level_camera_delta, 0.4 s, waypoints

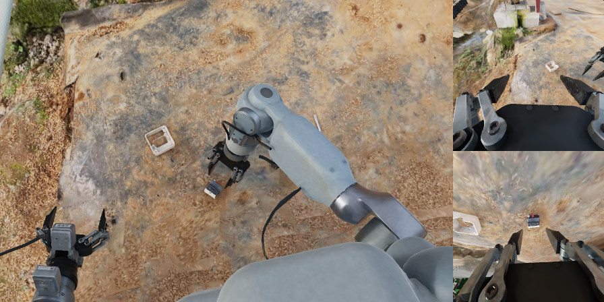R -19 1382 227, -30 88 -36, 77 0 -64, 50. L -312 1211 137, 3 56 82, 100 1 -4, 101. Camera 1447, 0 98 21, 100 0 0

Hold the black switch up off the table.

R491549491500500500501
